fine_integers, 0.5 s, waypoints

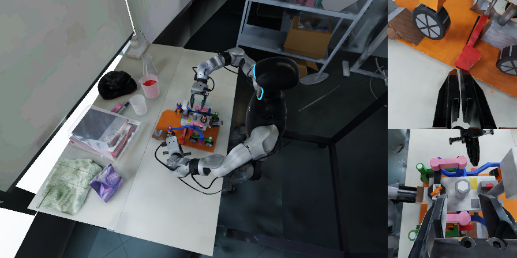R 284 -41 169, 8 75 -66, 99 -12 -1, 36. L 349 100 35, 10 -82 -56, -94 -27 22, 0. Camera 200 532 902, 9 -53 -85, -99 -16 0
28445,-4143,16942,-18293,-16195,-8260,3625,34921,10032,3501,19005,-12722,7948,0

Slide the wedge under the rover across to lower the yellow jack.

28447,-4147,16940,-18287,-16195,-8261,3685,34742,8668,3694,18159,-12403,8680,0
